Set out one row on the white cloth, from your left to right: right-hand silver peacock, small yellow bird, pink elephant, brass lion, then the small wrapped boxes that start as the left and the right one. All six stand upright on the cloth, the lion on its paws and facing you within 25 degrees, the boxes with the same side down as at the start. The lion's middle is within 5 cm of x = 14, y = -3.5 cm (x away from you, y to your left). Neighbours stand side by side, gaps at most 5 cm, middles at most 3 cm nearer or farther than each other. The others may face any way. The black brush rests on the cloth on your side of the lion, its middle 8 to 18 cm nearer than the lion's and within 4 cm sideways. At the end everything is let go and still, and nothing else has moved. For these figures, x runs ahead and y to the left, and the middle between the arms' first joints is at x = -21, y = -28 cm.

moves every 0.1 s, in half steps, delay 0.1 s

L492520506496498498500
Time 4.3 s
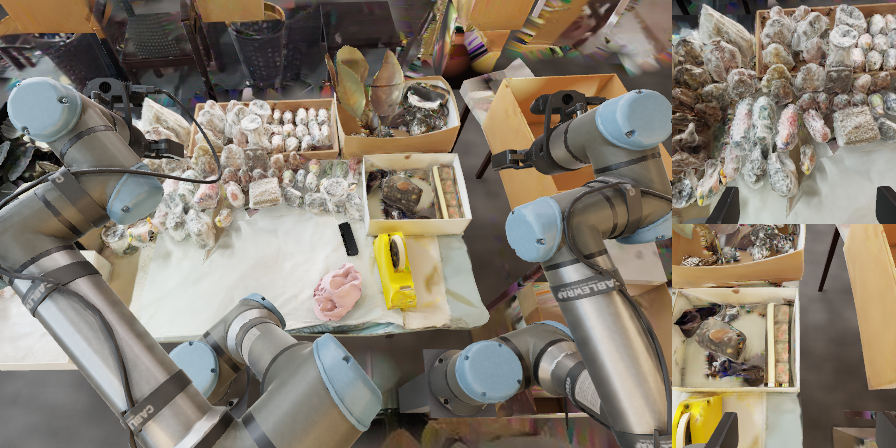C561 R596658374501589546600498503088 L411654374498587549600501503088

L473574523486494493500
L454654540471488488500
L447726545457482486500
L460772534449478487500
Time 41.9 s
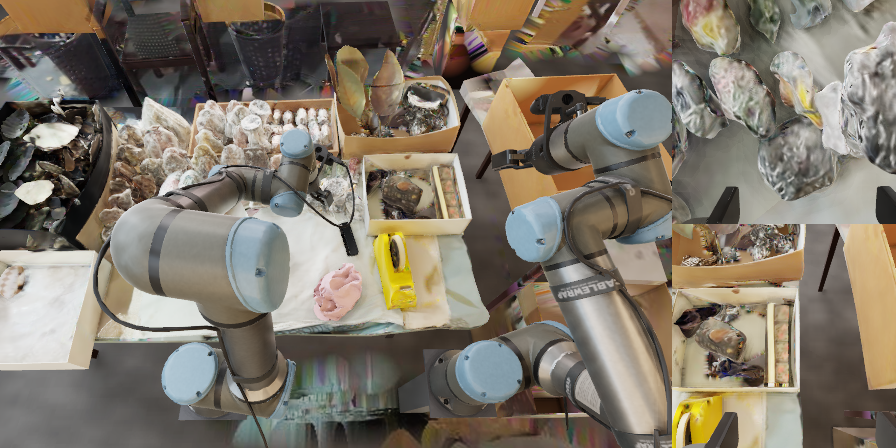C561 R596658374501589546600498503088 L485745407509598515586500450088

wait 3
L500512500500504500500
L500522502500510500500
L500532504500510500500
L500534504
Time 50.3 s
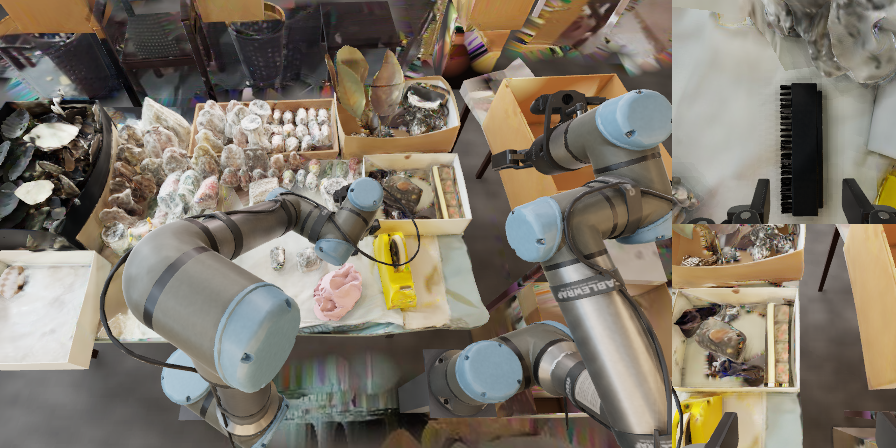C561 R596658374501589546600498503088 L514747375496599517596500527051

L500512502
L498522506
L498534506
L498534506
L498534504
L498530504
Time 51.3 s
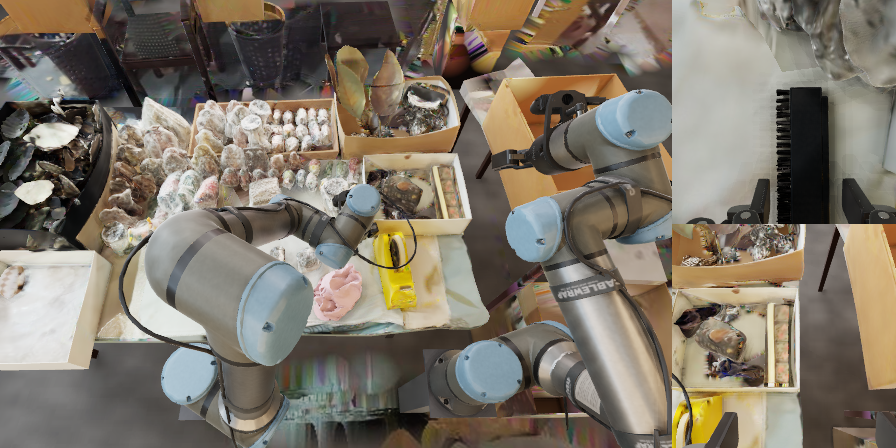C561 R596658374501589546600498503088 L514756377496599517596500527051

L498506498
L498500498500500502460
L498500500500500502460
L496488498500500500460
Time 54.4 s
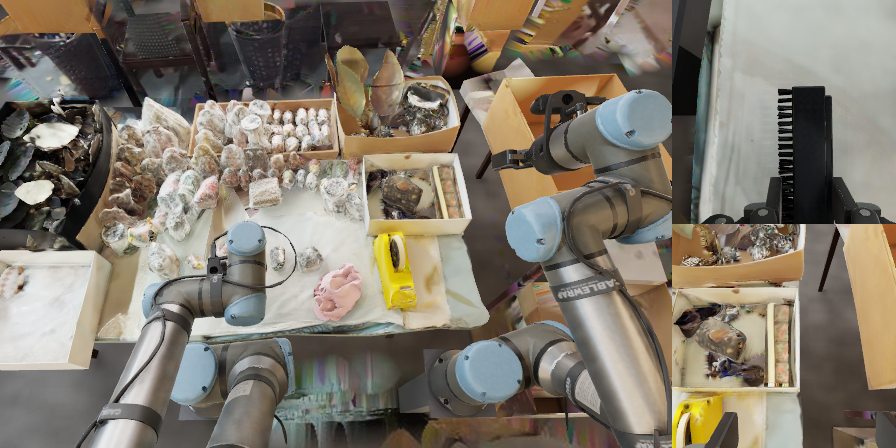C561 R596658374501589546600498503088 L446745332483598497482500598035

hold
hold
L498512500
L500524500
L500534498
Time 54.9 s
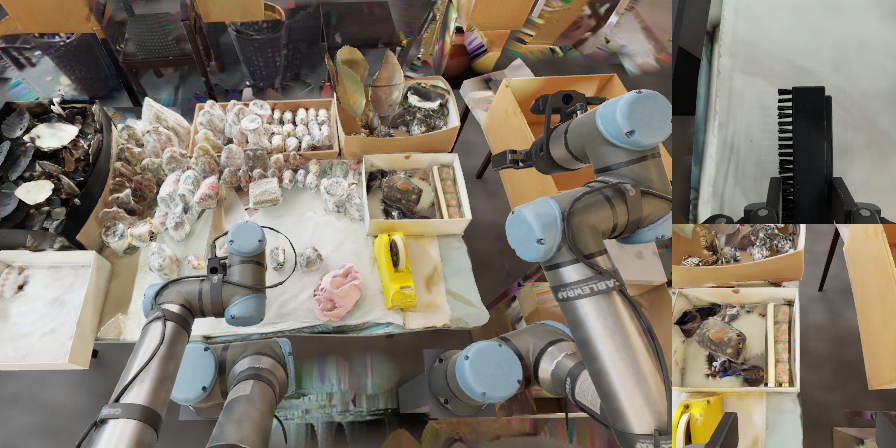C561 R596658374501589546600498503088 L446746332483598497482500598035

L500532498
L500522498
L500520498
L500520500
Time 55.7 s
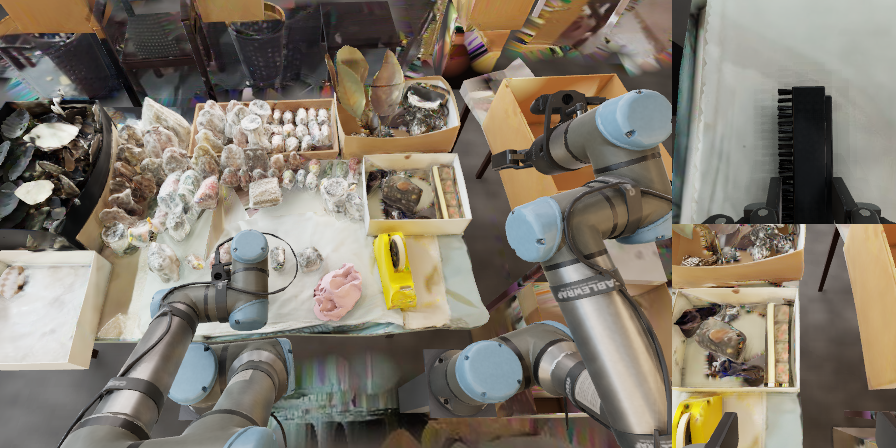C561 R596658374501589546600498503088 L446754332483598497482500598035

L500512498
L500508498
L500504500500500500514
L500504498500500500511
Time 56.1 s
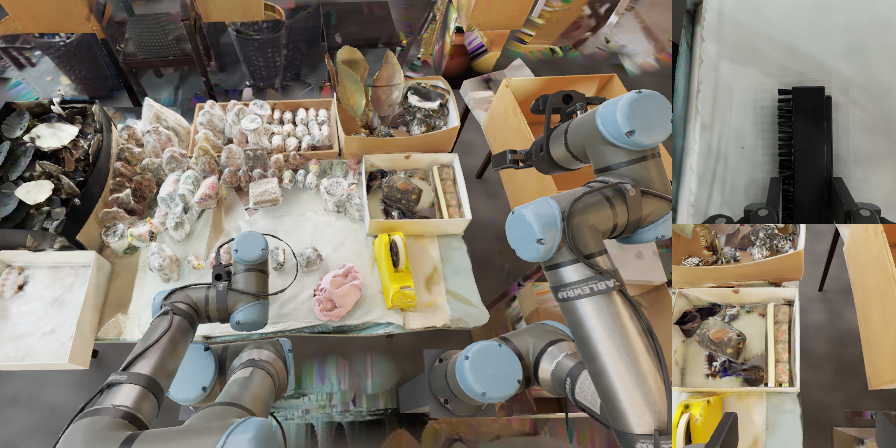C561 R596658374501589546600498503088 L446756332483598497482500598035

L502490500500500500511
L504478498500500500506
L504478500
L504478500500500500517
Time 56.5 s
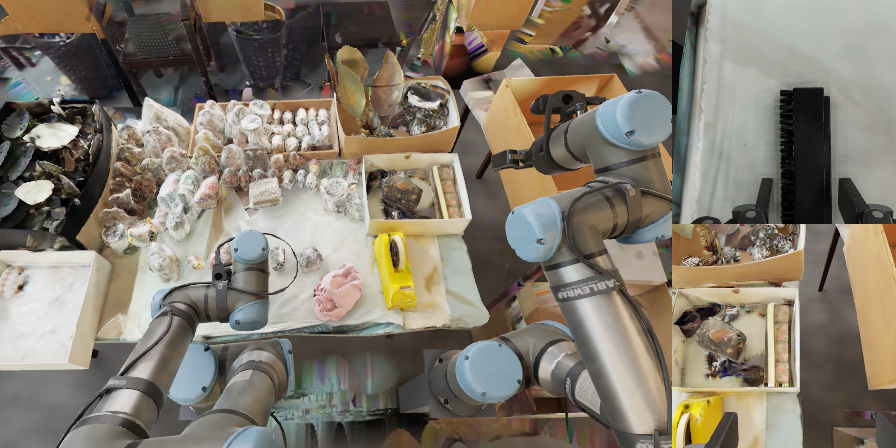C561 R596658374501589546600498503088 L447754332483598497482500598046

L504476502500500500518
L502478502500500500517
L502492500500500500505
hold
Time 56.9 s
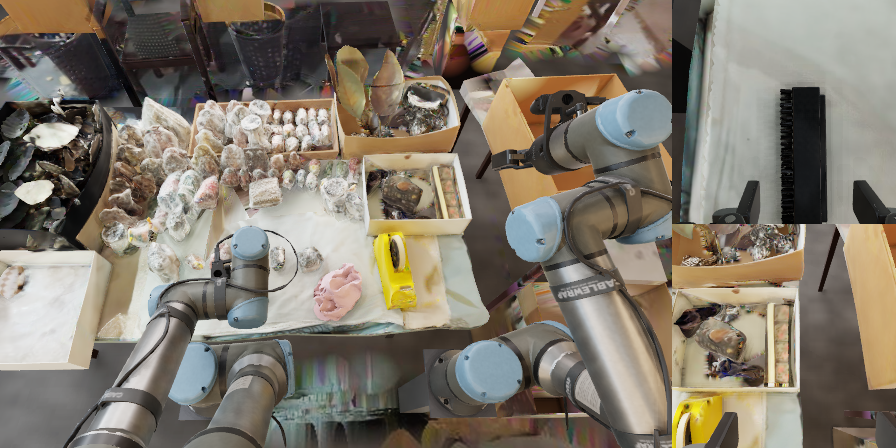C561 R596658374501589546600498503088 L447750332483598497482500598064

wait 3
R498500502
R495498510498494498500
R489494523496488496500
R480490537496480492500
R473490549495476490500
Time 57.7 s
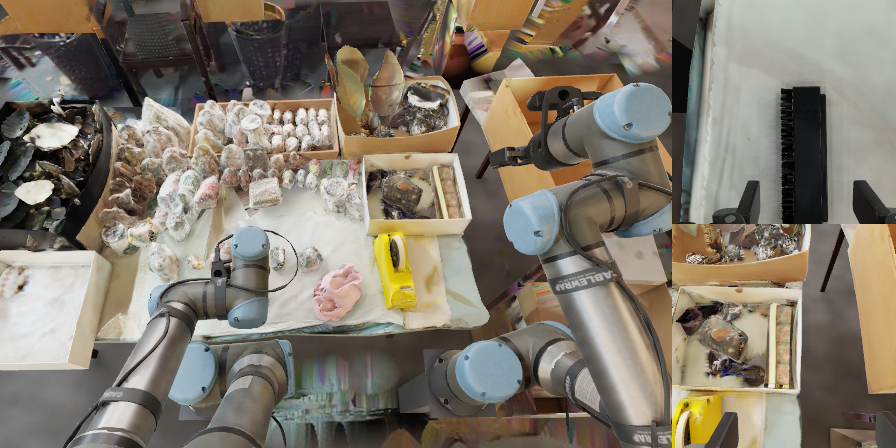C561 R595658377500589545600496508088 L447750332483598497482500598064

R467490560493470488500
R462492576491464487500
R455496586491458487500
R451502595491454485500
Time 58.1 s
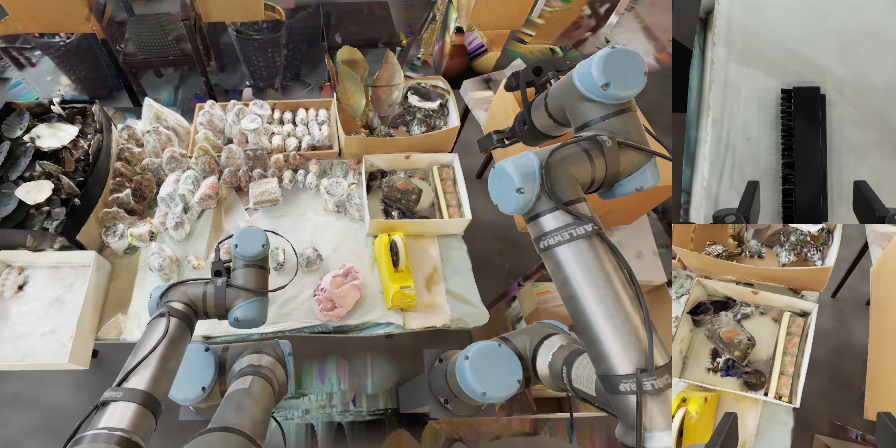C561 R589656388498591541596489527088 L447750332483598497482500598064

R446506603491452485500
R442516611489448485500
R437526619489446485500
R435538623489442485500
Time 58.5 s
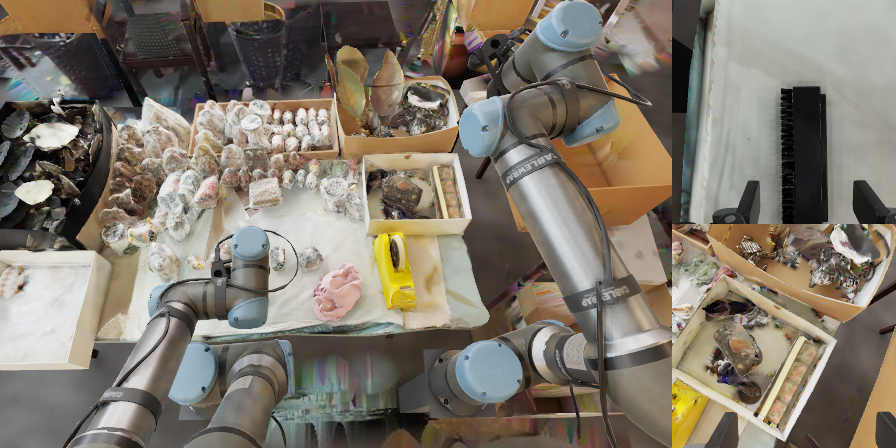C561 R579658407495594534582484556088 L447750332483598497482500598064

R435548627489440487500
R433560629489438489500
R433572629489440489500
R433584625491440489500
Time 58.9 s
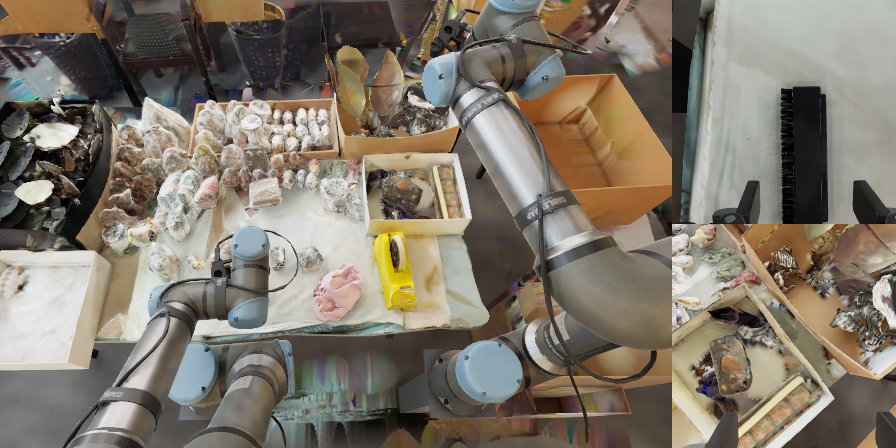C561 R567667430492596525554483583088 L447750332483598497482500598064

R433592621490440491500
R436602613490440493500
R438608607490442495500
R443614597490444497500
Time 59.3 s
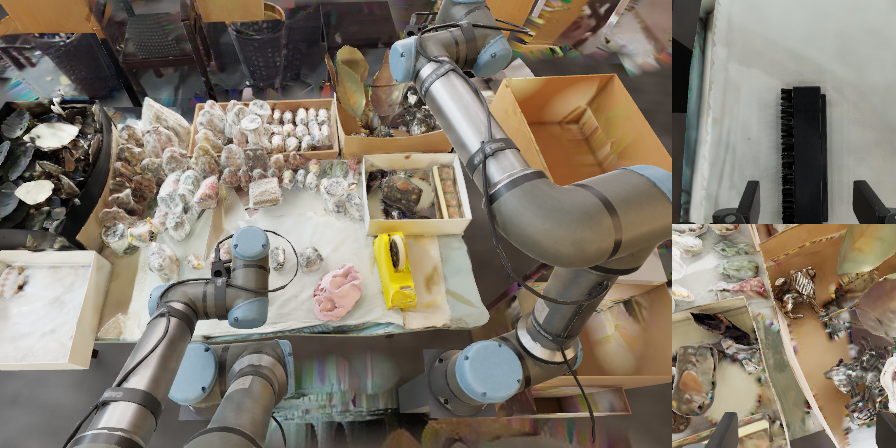C561 R556683451489598516519487597088 L447750332483598497482500598064

R447614589492446498500
R454614578492450500500
R458610568494454500500
R463604558494460500500
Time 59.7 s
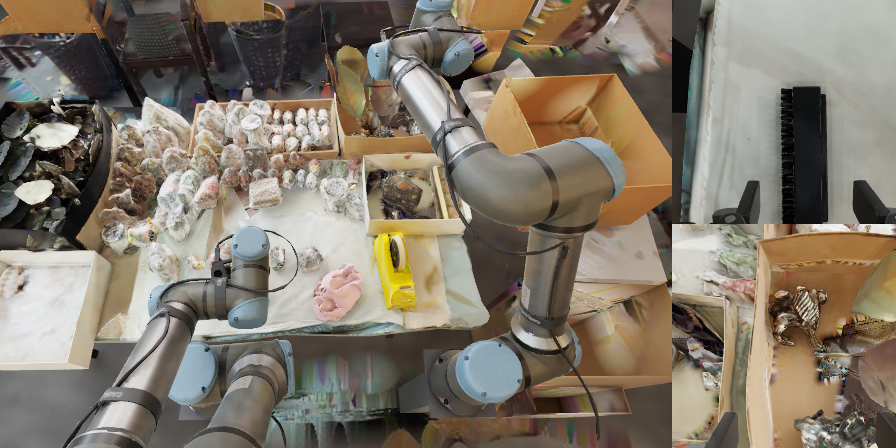C561 R547703467487599507486491599088 L447750332483598497482500598064

R469596548496464500500
R472584541496470502500
R478570529496474502500
R485550521498482502500
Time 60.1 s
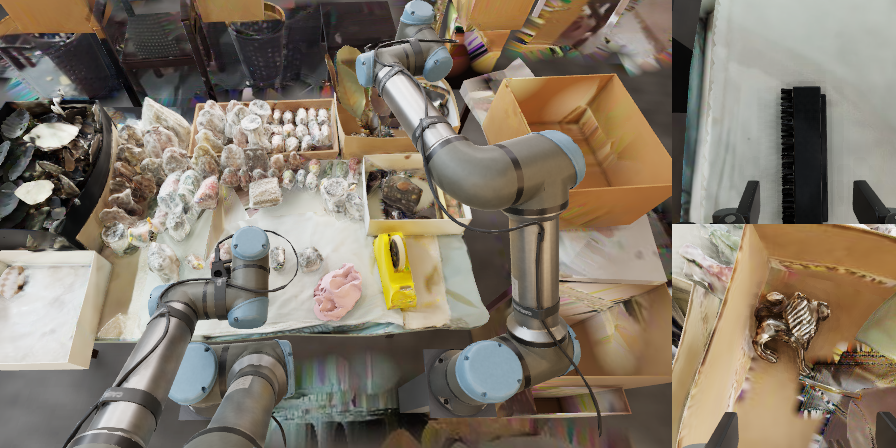C561 R541720475486599501465494593088 L447750332483598497482500598064

R491532512498488500500
R496514506
R498504502
hold
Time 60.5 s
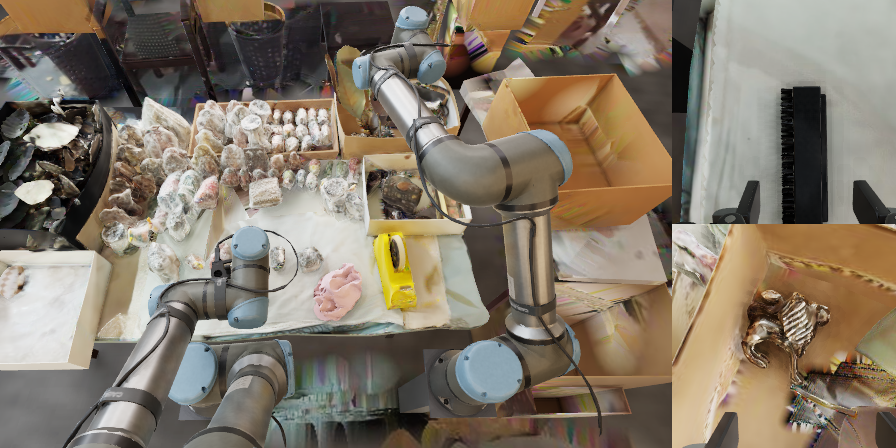C561 R540725477485599499459495591088 L447750332483598497482500598064

hold
hold
R502512502496496508460 L506492508494500494500
R506520504491492516460 L511486515489500489500
R506530504491492518460 L515480521485500487500
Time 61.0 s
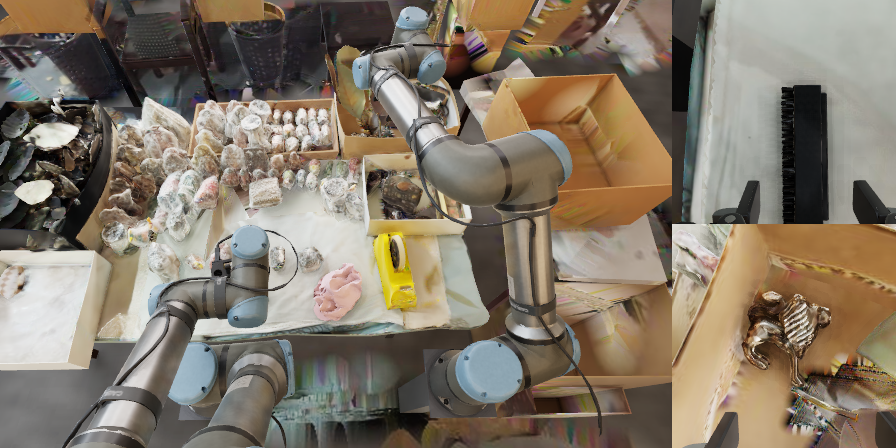C561 R540726477483598497457495590080 L448750333485599495482502598064

R504530502493494514460 L517480519485500487500
R498532500498496508471 L515480521485498487500
R498532500498498506481 L515480523487498485500
R496532500498498504491 L515480523487498485500
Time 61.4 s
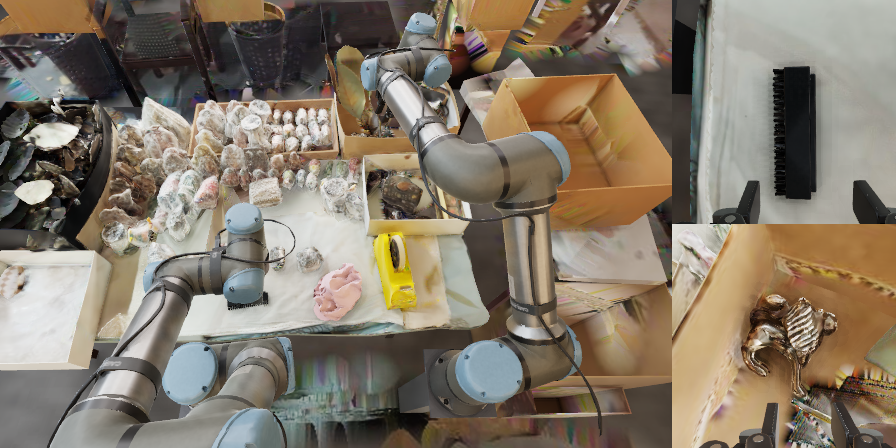C561 R540731478475597493454495589033 L451746336493599485482513597064

R496534498 L515478521487498485500
R494534498 L513478521487498487500
R494530498 L513478521487498487500
R492532498 L513478523489498487500
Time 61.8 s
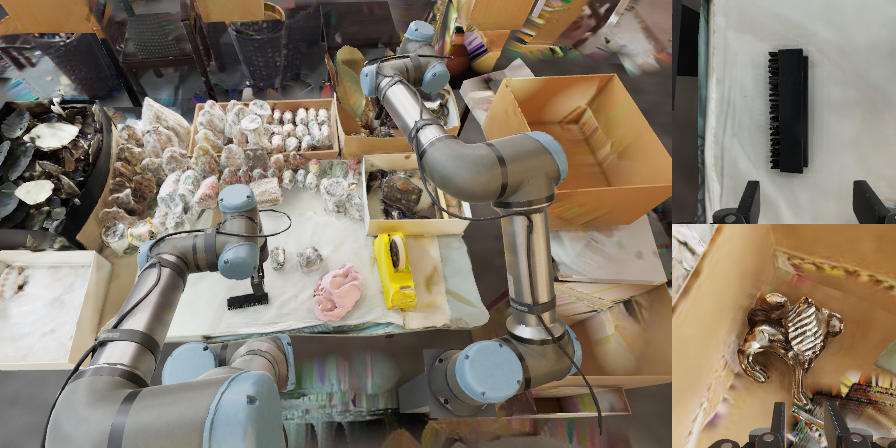C561 R539736477474596492454495588029 L453743340502597477482523596064

R492532498 L513478523489498487500
R490534497 L511478523489498487500
R490534497 L511478523489498485500
R490534497 L511478523489496485500
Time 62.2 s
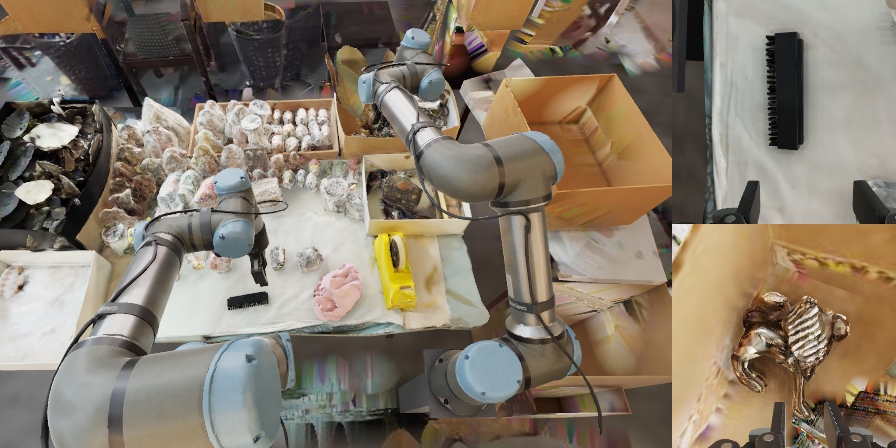C561 R538742477474596492454495588029 L456739344510595470483531593064

R492532498 L511478523491496487500
R492532498 L511478525491496487500
R492532498 L509476525491496487500
R490534497500500502500 L509478525491496487500
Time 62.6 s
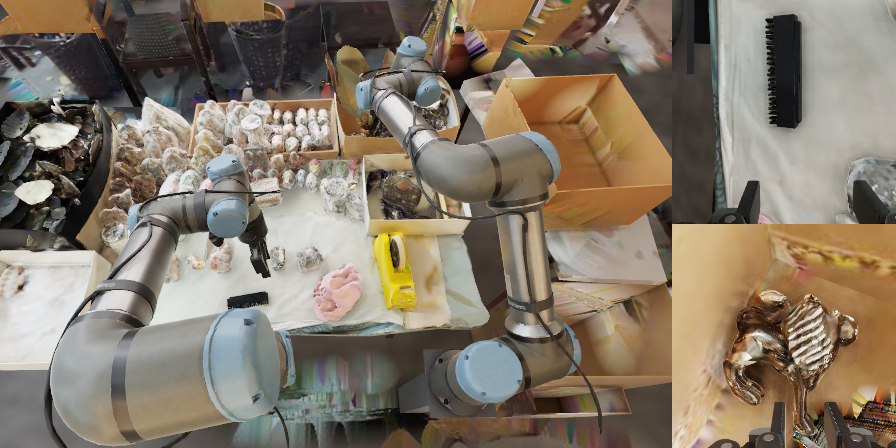C561 R536747477474596492454495588029 L458735347518592464484539591064

R490534495 L507478522491496487500
R490534495 L507478522491496487500
R490532497 L507478524491496487500
R492526498 L507478526491496487500
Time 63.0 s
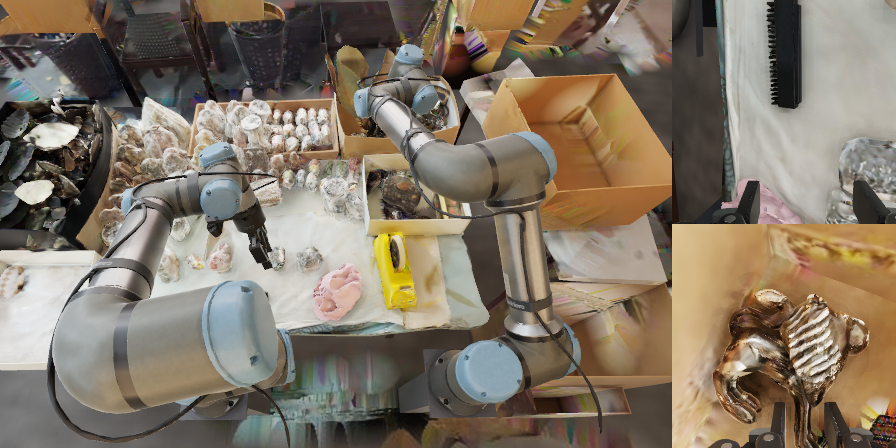C561 R535753476473596492454495588029 L459731351526588459485545588064

R494520498 L507478526491496487500
R498512498 L505476524493494488500
R498506500 L507478524493494488500
R500502500500500500472 L505478524493494488500
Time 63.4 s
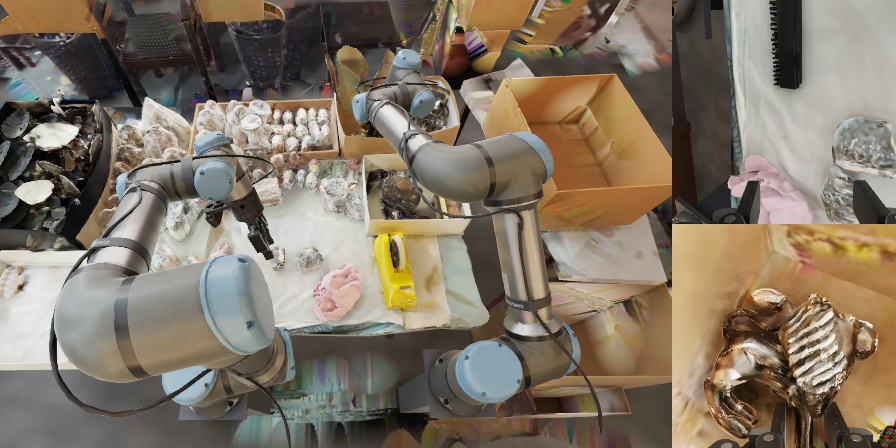C561 R534756476473596492454495588029 L461727356534583456486551585064

R500502500500500500472 L505480526493496490500
R500494502500500500473 L503478526493496490500
R502488502500500500478 L504478528493494490500
R504482504500500500478 L503478526493494488500
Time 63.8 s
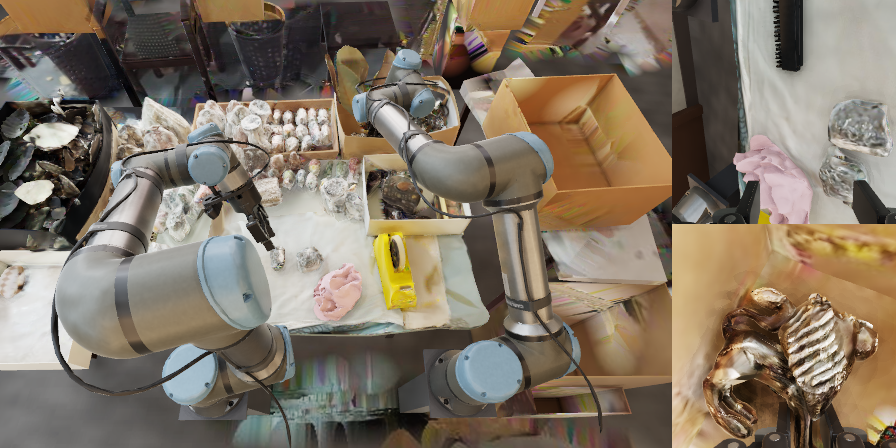C561 R534755476473596491454495588022 L462724360541578453487556582064

R504478504500500500479 L503480526493494490500
R504474506 L501480526493494490500
R504472506 L500480528493494490500
R504472506 L500480528495494488500
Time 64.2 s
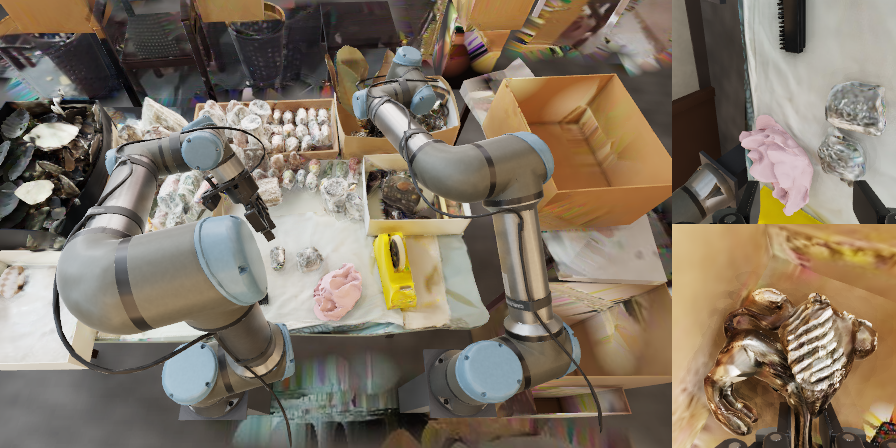C561 R534753476474596491454496588022 L462720365548573451488561578064

R506470506 L500480528495494488500
R506472506 L500480528495494490500
R506470506 L500480528493494490500
R504472506 L498480528495494490500
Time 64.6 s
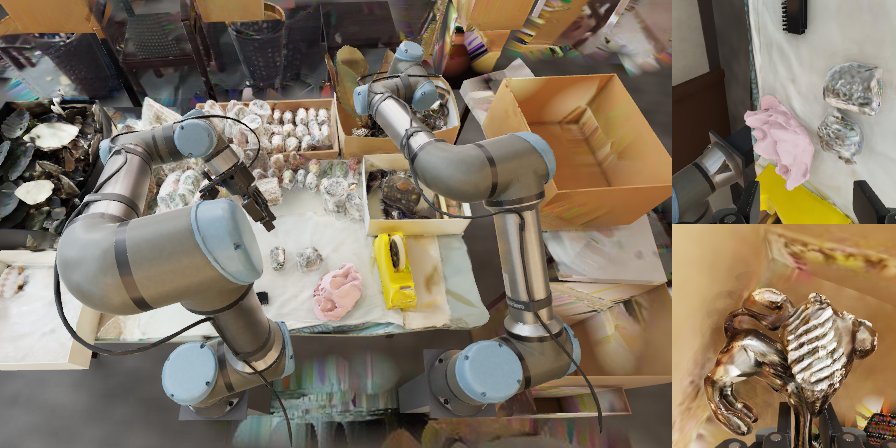C561 R535750477474596491454496588022 L463717369555567450490565576064

R504470506 L498480528495492490500
R504470506 L496480528494492492500
R506470506 L498482528494494492500
R506472506 L496482528495494490500
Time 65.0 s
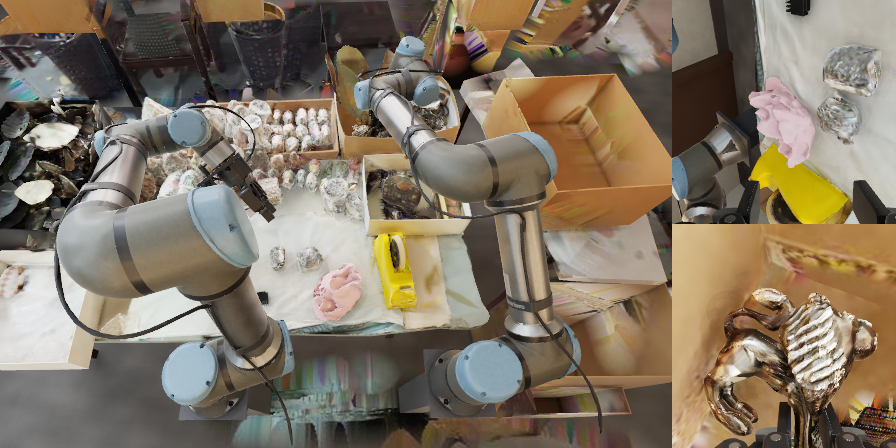C561 R535747477474596491454496588022 L463713374561562450490568572064

R506472506 L496482528495494490500
R504470506 L496482528495492490500
R504470506 L496482528494492492500
R504470506 L496482530495492490500
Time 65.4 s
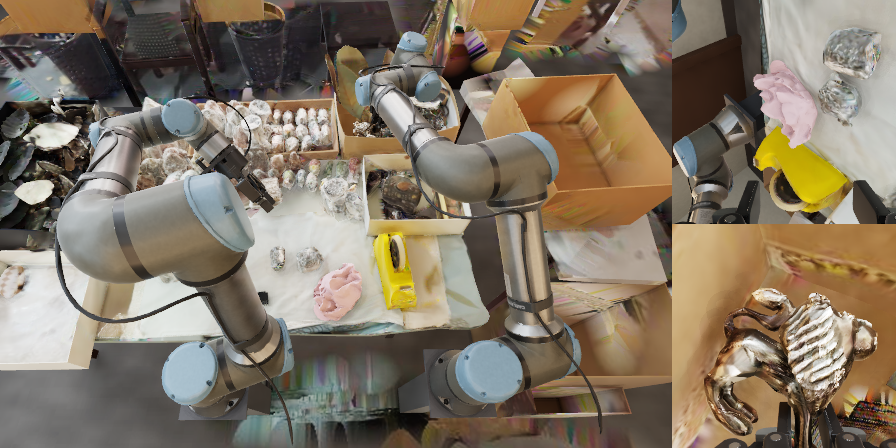C561 R536743478474596491454496588022 L462710379566556450492571570064

R506472504 L494482530494494492500
R506470504 L494484530495494490500
R506472506 L494484528494494492500
R504470506 L492486530496492492500
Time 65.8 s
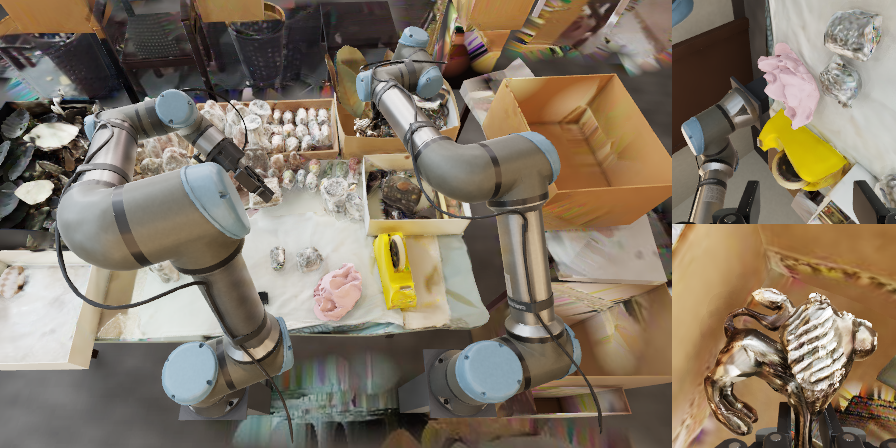C561 R536740478474596491454496588022 L462707384572550451493574567064

R504472506 L492484530496492492500
R506472504 L492486530496492492500
R506472506 L492484528494492492500
R506470506 L492486528494492492500
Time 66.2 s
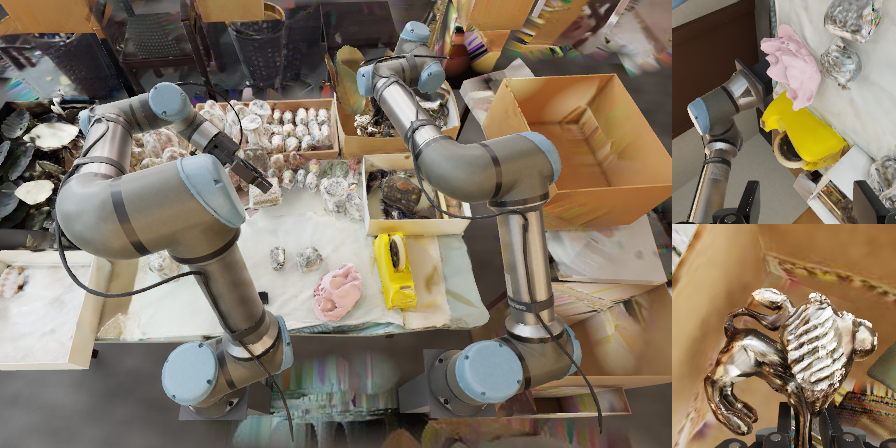C561 R537737479474596491454496588022 L461705389576545454494576564064

R504472506 L492484530494492492500
R506472504 L492486530496494492500
R506472504 L490486530496492492500
R506472504 L490488530496492492500
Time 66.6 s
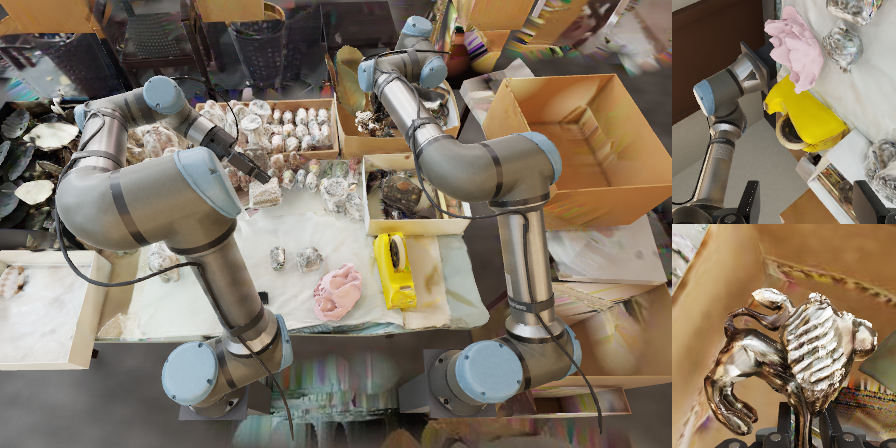C561 R537734479474596491454496588022 L460702394580540456495579561064

R504470506 L490488532494492492500
R504472504 L490488530496492494500
R504472506 L488488527496492494500
R506480504 L491490520498494496500
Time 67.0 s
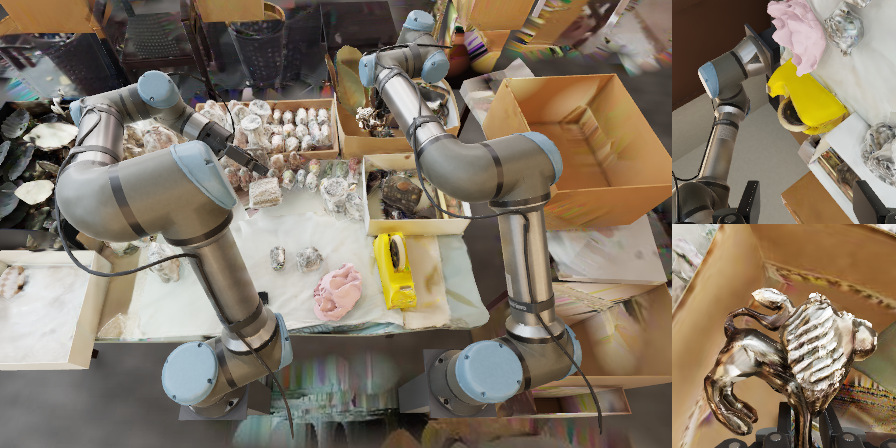C561 R538730480474596491454496588022 L458700399584535459496581559064

R504480504 L491492520496496494500
R504484502 L493492518496496496500
R504482502 L491492522496494494500
R504484504 L495494514
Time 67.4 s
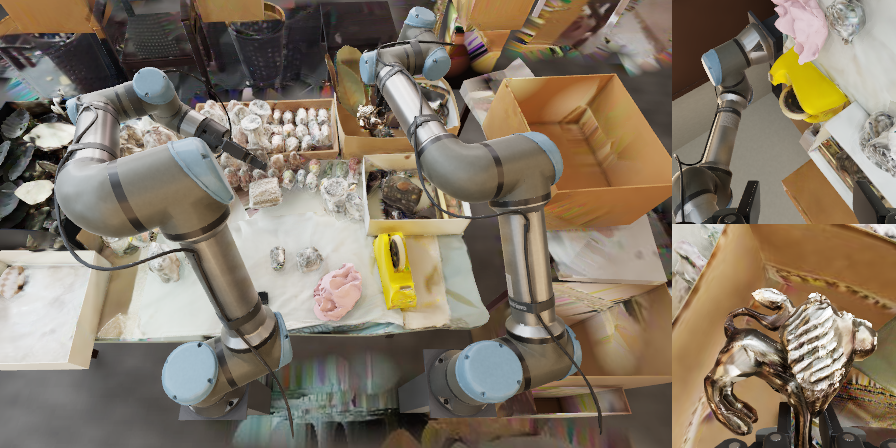C561 R538728480474596491454496588022 L457699403587531461497582557064

R504488502 L493496512
R504484504 L495496512500498498500
R504486502 L493494514498496498500
R504486504 L493494514498496496500
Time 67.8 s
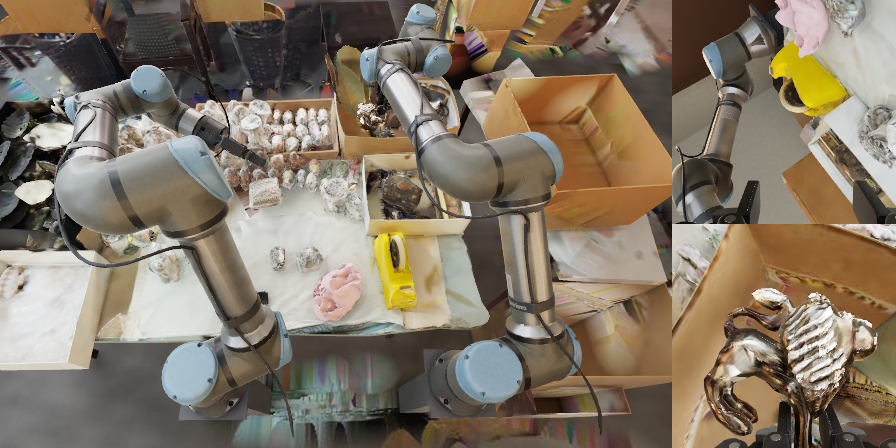C561 R538726481474596491454495588022 L456698405588529462497583556064

R504488502 L493496512498496498500
R504488502 L493496512498496496500
R504490502 L495496512
R504488502 L493496510
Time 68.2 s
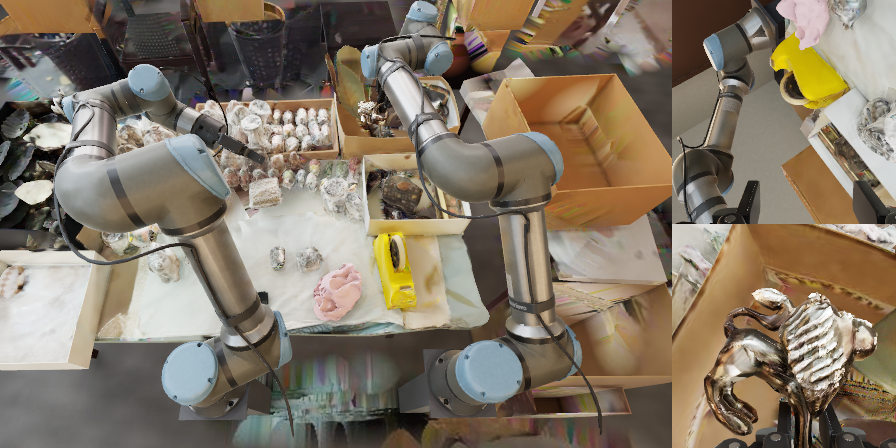C561 R538725481474596491454495588022 L455697407589527464497583555064

R504488502 L495498510
R504492502 L496498506500498498500
R504486504 L498486504
R504482504 L498474502
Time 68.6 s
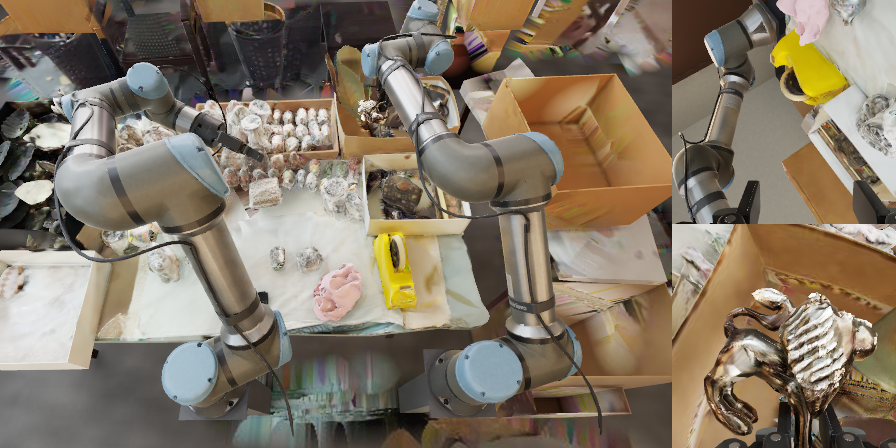C561 R539723481474596491454495588022 L455697408590526464497584555064

R504486502 L500478500
R504492502 L500488500
R502496502
R502498502
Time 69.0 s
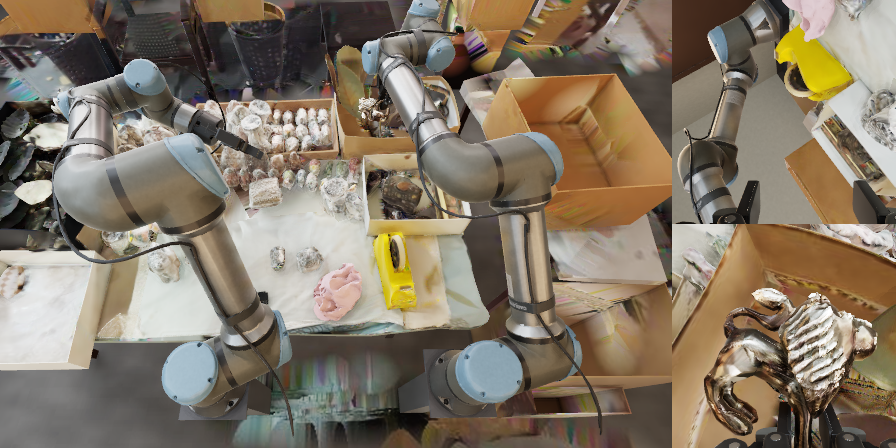C561 R539722481474596491454495588022 L455694408590526465498584555064

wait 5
R494496498
R478492491502502498490
R453486479506504494490
R426478464509506490490
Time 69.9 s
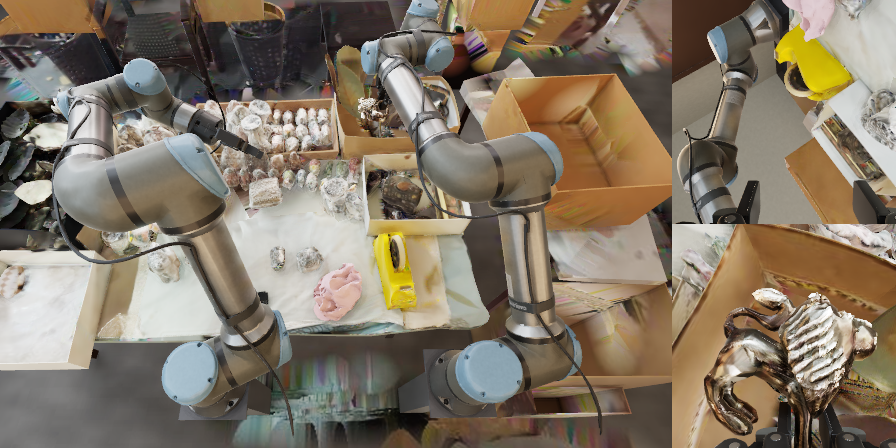C561 R537721481474596492454495589022 L455694408590526465498584555064

R407472451513508487490
R393468436515510487490
R384466420521512487490
R381462403523514489490
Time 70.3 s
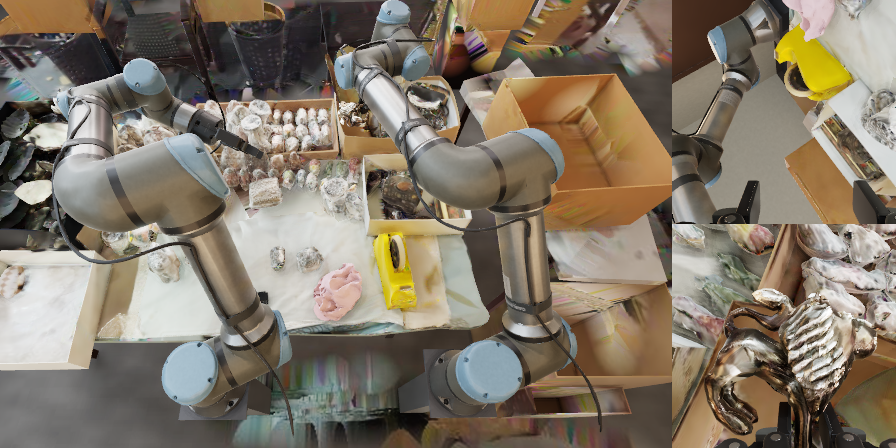C561 R521717472482598501458491591022 L455694408590526465498584555064

R382462389527516491490
R388460378528518496490
R399464366530518500490
R413464359530520506490
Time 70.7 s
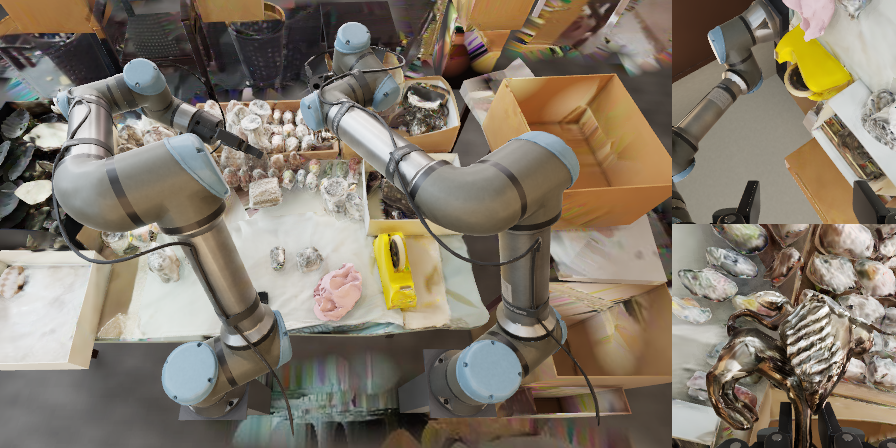C561 R500711452488598518467478592021 L455694408590526465498584555064

R430468356530520510490
R446470359529520514490
R461476366527518515490
R475480374525518517490
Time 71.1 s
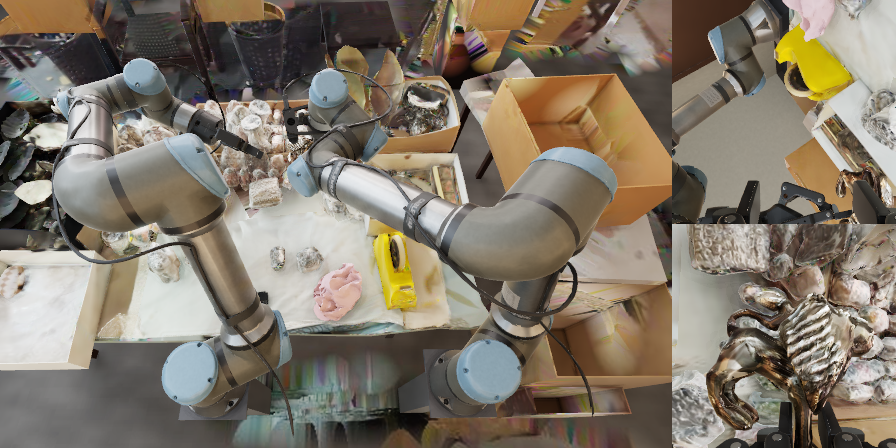C561 R488706427486592537480460590021 L455694408590526465498584555064

R488484387521516519490
R495488404517514519490
R502492422513510517490
R503494442509508513490
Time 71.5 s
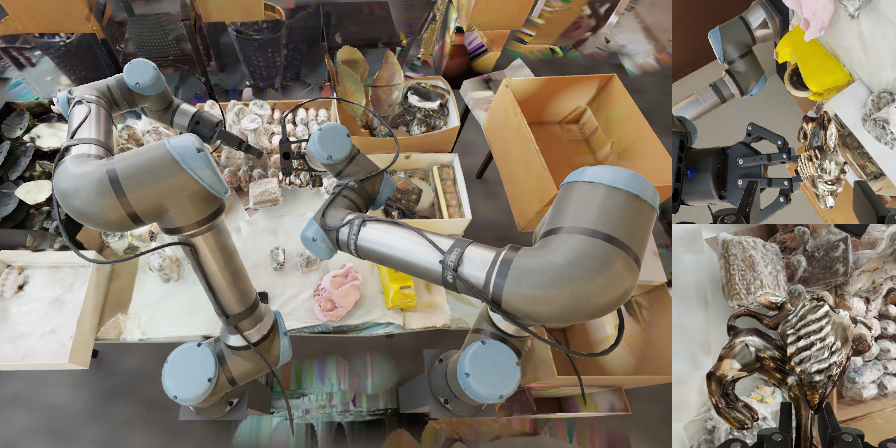C561 R486704407480584550494448585020 L455694408590526465498584555064

R504496464508504508490
R501496486
R500498496
hold
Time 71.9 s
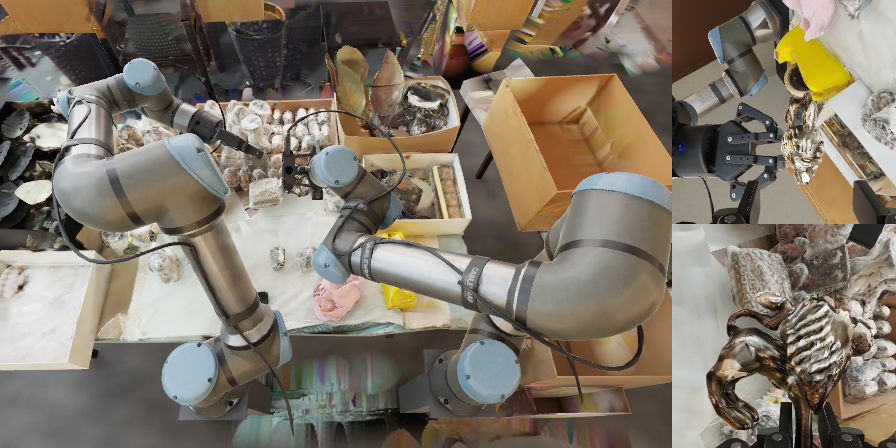C561 R486704401477581554499444583020 L455694408590526465498584555064

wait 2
R490496503 L508506496
R480494507 L519510491
R469492512 L527514487
R469494512 L531510486
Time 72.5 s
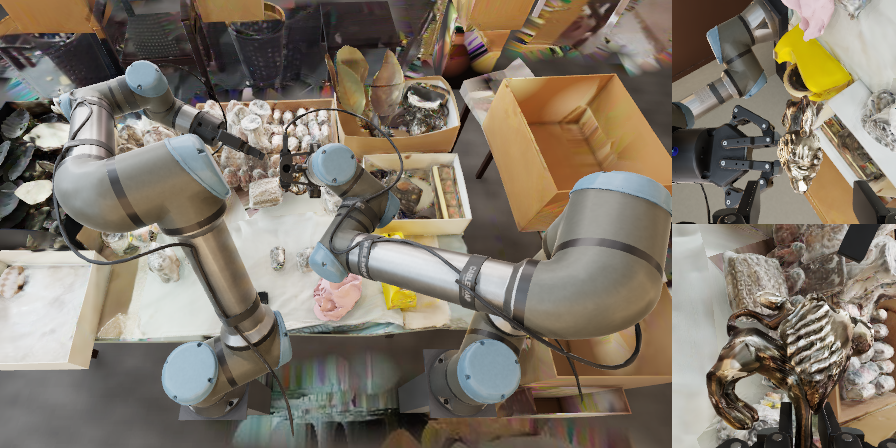C561 R484703402477581554499444583020 L456695407590526465498583555064

R469494512 L531510488
R469494510 L533510488
R469494510 L531510488
R469494512 L531510488
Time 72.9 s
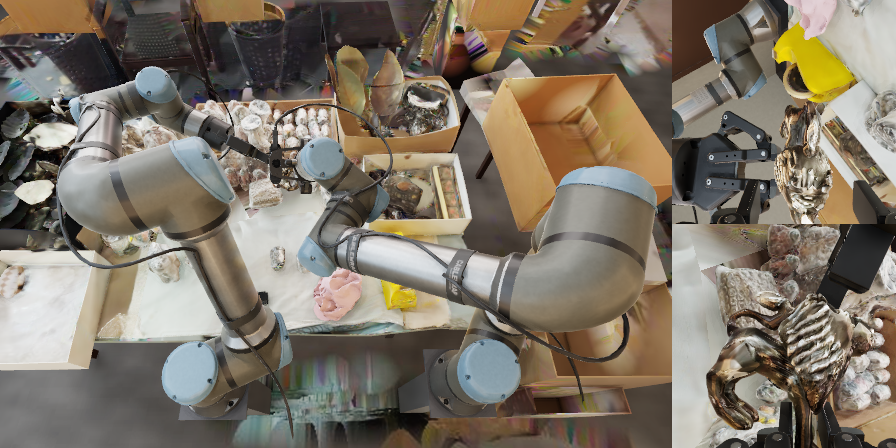C561 R479701404477581554499444583020 L462696405590526465498583555064

R475496511 L529508490
R482498507 L527508489
R490500503 L516504493
R492500502 L508502496
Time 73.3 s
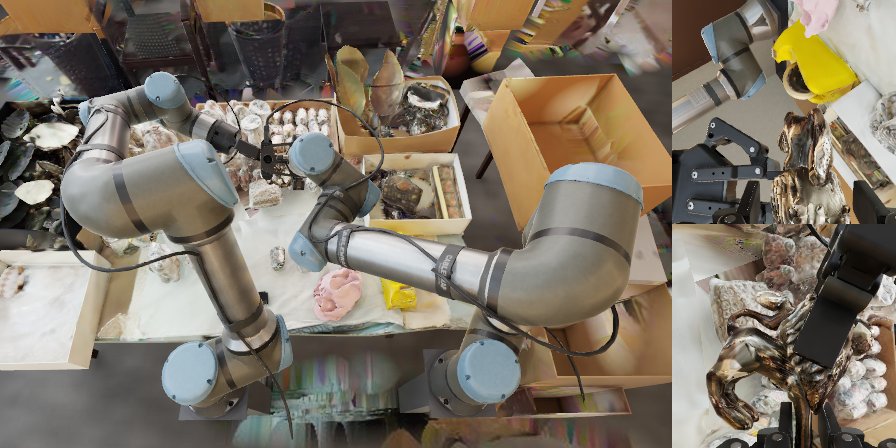C561 R475700406477581554499444583020 L466698403590526465498583555064

R496500502 L502500500498500500460
L500500500498500500460
R500502500498500498514 L500500500500500500460
R500502500498500498509 L500502500500500500460
